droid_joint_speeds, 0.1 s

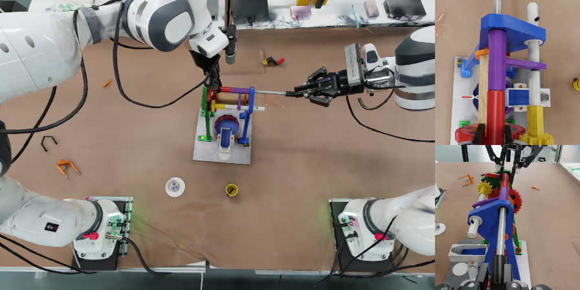R joints 29 -27 -10 -154 75 130 -118, 380 -222 322, 9 87 -48, 100 -9 3, 16. L joints -15 12 -31 -100 -11 114 53, 408 44 314, -17 -23 -96, -98 8 15, 18. Camera -10 28 930, 33 2 -94, 0 -100 -3

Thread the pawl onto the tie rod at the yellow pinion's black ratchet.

[0.05, 0.03, 0.01, 0.02, 0.05, 0.04, 0.00, 1.00, 0.00, 0.00, 0.00, 0.00, 0.00, 0.00, 0.00, 1.00]
